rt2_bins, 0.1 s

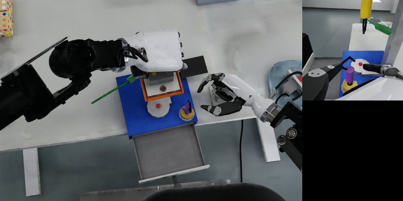R 402 -103 152, -13 97 -20, 99 14 2, 33, tips -15 118 192, -16 177 201, -26 128 150, -48 134 144, -69 139 137. L 417 0 306, -20 -6 -98, 19 -98 2, 51, tips 57 120 194, 59 192 202, 60 136 146, 80 139 136, 101 145 128. Camera 95 35 1181, 29 -1 -96, -5 -100 0

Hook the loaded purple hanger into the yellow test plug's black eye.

0 128 128 126 127 128 128 151 128 128 128 128 128 128 128 128 128 128 128 128 128 128 128 128 128 128 128 128 128 166 128 128 128 128 128 128 128 128 128 128 128 128 128 128 128
